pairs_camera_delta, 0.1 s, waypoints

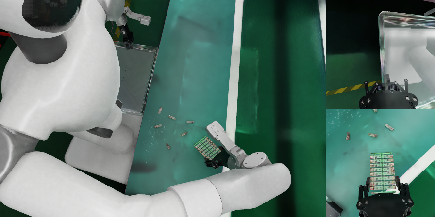R 192 171 750, -22 4 97, 79 -58 20, 64. L -171 -335 1099, 23 64 73, -17 77 -62, 3. Camera 842, 0 -35 -94

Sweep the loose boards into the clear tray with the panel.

R: position x=+0 y=-10 z=+0 rotation rx=-0.8 ry=-0.6 rz=-5.1 grip=-40 | L: position x=+9 y=+34 z=-13 rotation rx=-0.4 ry=+0.2 rz=+0.4 grip=-3
